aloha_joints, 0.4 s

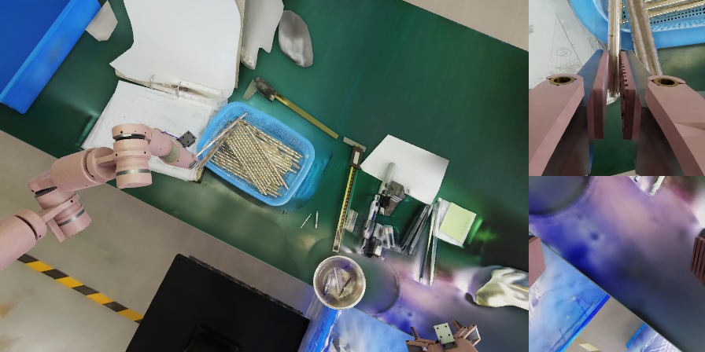R joints -72 53 120 -130 56 136 -17, 393 -437 134, 32 0 -95, 65 -73 22, 81. L joints -137 -88 123 -91 -30 112 -39, 502 249 112, 18 -6 -98, -30 -95 0, 7. Camera 354 -33 1045, 20 10 -98, 44 -90 0
[-2.397, -1.529, 2.138, -1.591, -0.530, 1.956, -0.686, 0.08, -1.250, 0.923, 2.093, -2.262, 0.986, 2.366, -0.294, 1.00]

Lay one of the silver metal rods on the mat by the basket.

[-2.254, -1.481, 2.178, -1.953, -0.405, 1.997, -0.780, 0.00, -1.250, 0.923, 2.093, -2.262, 0.986, 2.366, -0.294, 1.00]
